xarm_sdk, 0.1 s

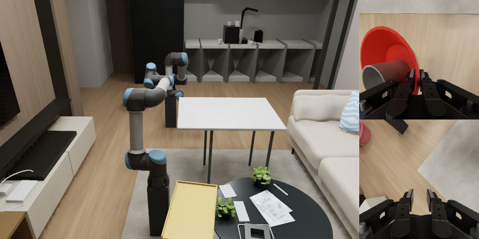R -106 -160 -199, -8 48 -87, 62 -66 -42, 24. L 249 443 -708, 50 5 -87, -86 -10 -50, 8. Camera 172 -2320 619, -2 89 -45, 100 2 0
right.set_servo_cartesian([-105.7, -160.3, -199.0, -154.2, -14.3, 36.5])
right.set_gripper_position(240)
left.set_servo_cartesian([248.7, 442.6, -708.0, -150.0, -0.7, -83.5])
left.set_gripper_position(79)

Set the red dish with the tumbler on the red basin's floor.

right.set_servo_cartesian([-105.8, -160.4, -198.8, -154.3, -14.4, 36.6])
right.set_gripper_position(241)
left.set_servo_cartesian([250.8, 446.6, -708.1, -149.9, -0.7, -83.5])
left.set_gripper_position(0)
